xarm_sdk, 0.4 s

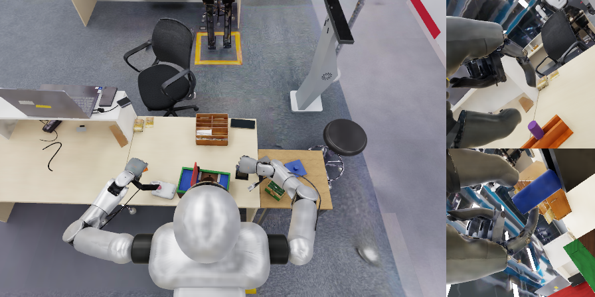R 486 -147 116, 73 7 -68, -5 100 5, 40, tips 47 119 109, 43 169 117, 15 109 55, -1 115 59, -24 114 57. L 429 384 166, 36 26 -90, -86 47 -21, 36, tips 42 -118 95, 44 -152 129, 17 -105 64, 1 -110 63, -23 -110 63. Camera -118 -38 1402, 48 0 -88, 1 -100 0
right.set_servo_cartesian([485.6, -146.9, 116.1, 175.7, 47.0, 179.8])
right.set_gripper_position(350)
right.move_thumb(47.0, 119.0, 109.0)
right.move_index(42.6, 168.8, 116.6)
right.move_middle(15.3, 109.0, 54.7)
right.move_ring(-0.7, 115.4, 59.2)
right.move_little(-24.4, 113.8, 57.3)
left.set_servo_cartesian([429.0, 383.9, 166.5, -167.0, 23.0, -113.4])
left.set_gripper_position(337)
left.move_thumb(42.3, -118.4, 95.0)
left.move_index(44.4, -151.8, 129.2)
left.move_middle(16.8, -105.1, 63.9)
left.move_ring(1.1, -109.8, 63.3)
left.move_little(-22.5, -110.0, 62.6)

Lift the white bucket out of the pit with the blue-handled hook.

right.set_servo_cartesian([485.1, -147.1, 145.7, 176.2, 47.3, 180.4])
right.set_gripper_position(346)
right.move_thumb(46.9, 119.5, 108.7)
right.move_index(42.5, 167.9, 116.6)
right.move_little(-24.4, 113.9, 57.2)
left.set_servo_cartesian([429.1, 384.0, 166.4, -167.1, 23.0, -113.4])
left.set_gripper_position(371)
left.move_thumb(42.3, -118.4, 94.8)
left.move_index(44.3, -151.0, 129.1)
left.move_ring(1.1, -109.8, 63.2)
